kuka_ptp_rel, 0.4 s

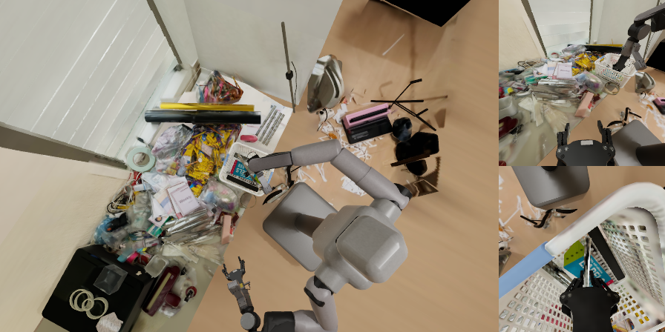R joints 83 0 -116 -50 -1 -22 57, 500 39 33, 8 9 -99, 27 96 11, 14. L joints 45 17 -58 -119 -13 25 -70, 259 426 154, 74 -32 -59, -40 -92 -1, 70. Camera 395 158 1406, 10 -10 -99, -74 -68 0

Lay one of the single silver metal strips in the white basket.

R: PTP_REL {A1 -0.80, A2 -0.29, A3 0.17, A4 0.83, A5 -0.62, A6 -0.17, A7 -0.07}
R: GRIP(25.0)
